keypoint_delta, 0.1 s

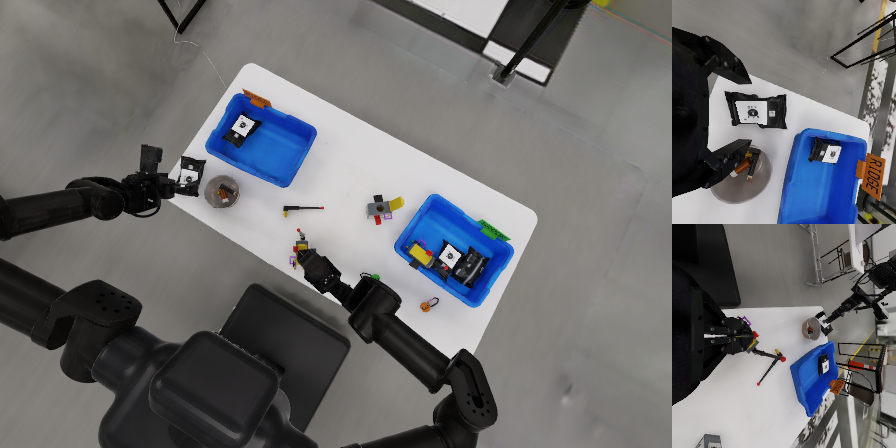R -105 1032 88, -51 70 49, 70 0 72, 0. L -510 1090 344, 11 89 45, 97 -1 -24, 98. Camera 1152, 0 98 17, 100 0 0

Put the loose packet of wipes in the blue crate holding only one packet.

R500500500500500500500500500 L493518509502501489516500504
